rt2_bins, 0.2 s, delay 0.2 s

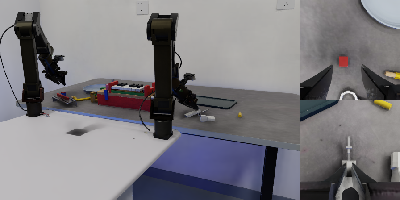R 277 -344 38, 51 -50 -71, -70 -71 0, 7. L 330 449 77, 51 -3 -86, -6 -100 0, 42. Camera -817 -631 371, 88 40 -26, 41 -91 -1

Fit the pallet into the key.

0 128 128 128 128 128 128 255 129 132 127 128 128 128 130
